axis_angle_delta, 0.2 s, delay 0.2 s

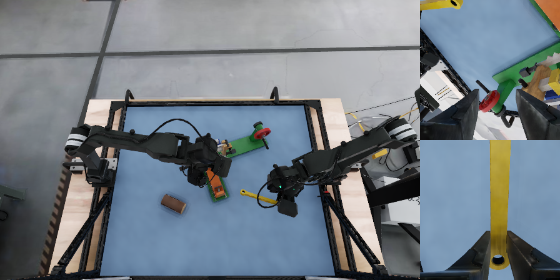R -121 -235 90, -36 25 -90, 89 -20 -41, 13. L -2 -11 211, 17 -60 -78, 49 74 -47, 30. Camera -301 10 1031, 42 1 -91, 0 -100 -1

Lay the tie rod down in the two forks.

right position: 0.6 1.0 0.4; rotation: 0.61 0.76 0.22 3.4; gripper: 0.0
left position: -1.5 -1.6 0.1; rotation: -0.36 0.56 0.74 11.6; gripper: 3.1
